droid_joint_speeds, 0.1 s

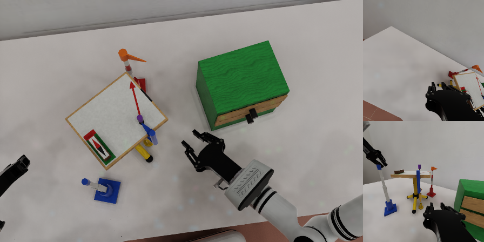R joints 34 103 -18 78 -67 -70 -40, 341 -52 97, 80 51 -32, 53 -85 -1, 29. L joints -7 -57 107 129 -51 -63 -75, 341 296 231, 52 -8 -85, 30 -92 27, 27. Camera 171 13 935, 25 -6 -97, -23 -97 0

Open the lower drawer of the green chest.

[-0.20, -0.21, 0.05, 0.46, 0.22, -0.27, -0.32, 0.51, 0.00, 0.00, 0.00, 0.00, 0.00, 0.00, 0.00, 0.57]
